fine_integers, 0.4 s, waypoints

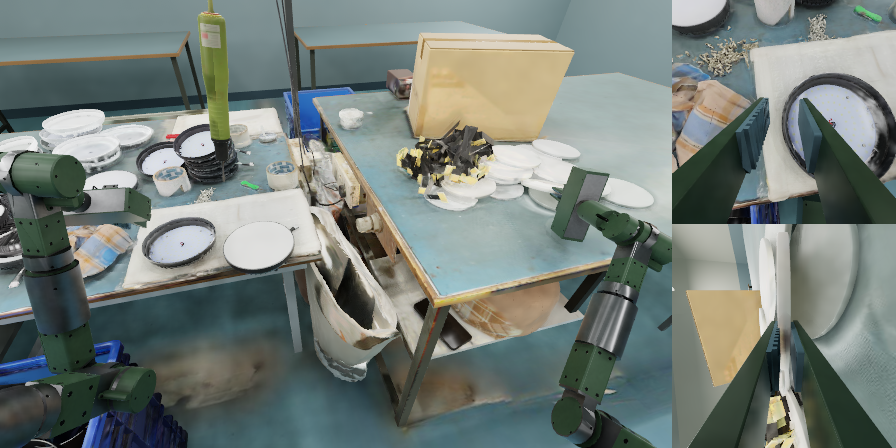R 824 -566 61, 91 -24 -35, -33 9 -94, 8. L 651 427 95, 62 3 -79, 9 -100 3, 26. Base. Head 0 40. Camera 135 1 522, 77 0 -64, 1 -100 0
82445,-56633,6094,-12897,16898,-11755,831,65150,42685,9481,-29636,-1461,-10286,2587,0,0,0,0,6996

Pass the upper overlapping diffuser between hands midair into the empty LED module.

76833,-55043,14896,-12935,16861,-11788,0,65149,42687,9480,-29636,-1462,-10287,2634,-1,0,-1,1,6990
